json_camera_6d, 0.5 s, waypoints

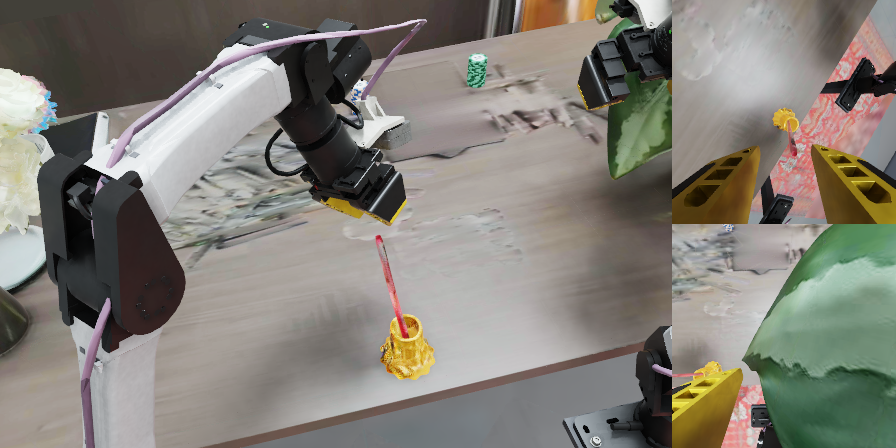R 355 -155 671, 0 33 95, 98 -20 7, 94. L 45 -14 699, 49 64 60, 66 18 -73, 50. Camera 701, -9 -71 -70
{"right": {"position": [0.355, -0.155, 0.671], "rotation": [-0.208, -0.925, 0.318, 0.978, -0.196, 0.069], "gripper": 0.094}, "left": {"position": [0.045, -0.014, 0.699], "rotation": [0.567, -0.752, 0.338, 0.665, 0.175, -0.726], "gripper": 0.050}}

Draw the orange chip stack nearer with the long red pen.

{"right": {"position": [0.355, -0.155, 0.671], "rotation": [-0.208, -0.925, 0.318, 0.978, -0.196, 0.069], "gripper": 0.094}, "left": {"position": [0.053, 0.031, 0.709], "rotation": [0.570, -0.765, 0.300, 0.659, 0.207, -0.724], "gripper": 0.036}}
